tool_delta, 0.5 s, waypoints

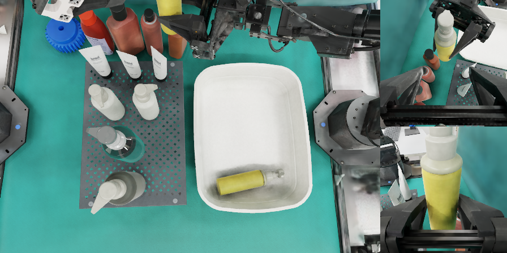R -18 419 293, -95 19 24, 24 -2 97, 38. L -95 315 269, 71 67 20, 28 0 -96, 65. Camera 691, 5 98 18, 100 -5 0

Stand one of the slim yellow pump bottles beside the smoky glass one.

R518502501500505502462 L520497518500504500501
